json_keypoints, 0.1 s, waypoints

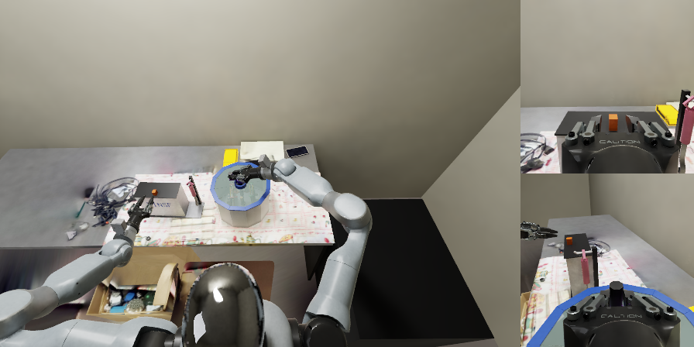R 689 59 265, 31 85 -43, 94 -34 1, 20. L 603 439 240, 98 -9 -20, -9 -100 0, 39. Camera -51 -62 1164, 64 -2 -77, -5 -100 -2
{"right": {"points": [651.1, -42.6, 316.4, 669.8, 66.0, 264.8, 707.4, 52.2, 265.0]}, "left": {"points": [485.9, 450.1, 264.3, 600.1, 409.5, 240.2, 605.7, 468.4, 240.0]}}

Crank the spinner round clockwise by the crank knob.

{"right": {"points": [689.1, -60.2, 315.6, 717.0, 45.2, 264.4, 735.8, 38.4, 264.5]}, "left": {"points": [486.0, 450.8, 264.4, 600.0, 409.6, 240.0, 605.8, 469.4, 240.0]}}
